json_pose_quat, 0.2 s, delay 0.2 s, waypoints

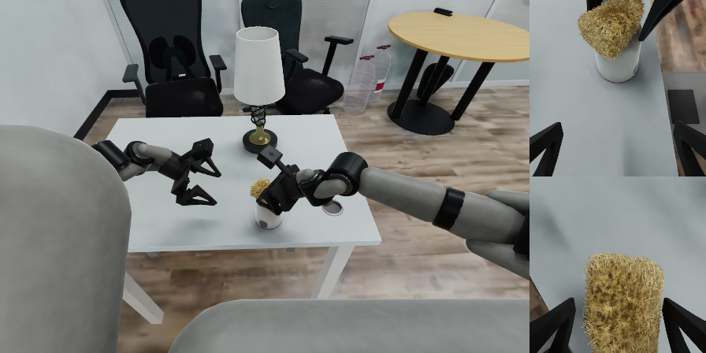R 495 50 114, 41 58 -71, 82 -57 0, 71. L 497 187 133, 0 -74 -67, -100 1 -1, 90. Base. Camera 63 59 625, 69 0 -72, 0 -100 0
{"right": {"position": [0.495, 0.050, 0.114], "rotation": [0.176, -0.819, -0.427, -0.340], "gripper": 0.071}, "left": {"position": [0.497, 0.187, 0.133], "rotation": [0.285, 0.644, -0.649, 0.287], "gripper": 0.090}, "base": [0.000, 0.000, 0.000]}

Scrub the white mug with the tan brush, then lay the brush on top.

{"right": {"position": [0.493, 0.052, 0.115], "rotation": [0.172, -0.819, -0.427, -0.343], "gripper": 0.081}, "left": {"position": [0.497, 0.186, 0.133], "rotation": [0.289, 0.646, -0.649, 0.280]}}
